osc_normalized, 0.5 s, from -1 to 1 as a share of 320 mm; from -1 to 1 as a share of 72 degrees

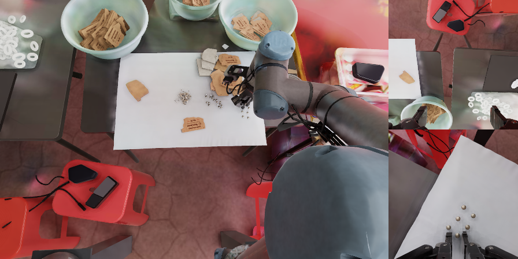R 522 -262 30, 0 1 -100, -45 89 1, 16. L 374 373 418, 45 2 -89, -2 100 1, 87. Camera 178 -44 768, 32 -5 -95, -3 -100 4

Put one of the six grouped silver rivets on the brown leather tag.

[0.000, 0.000, -0.016, 0.000, 0.000, 0.000, 0.65, 0.000, 0.000, 0.000, 0.000, 0.000, 0.000, -0.99]
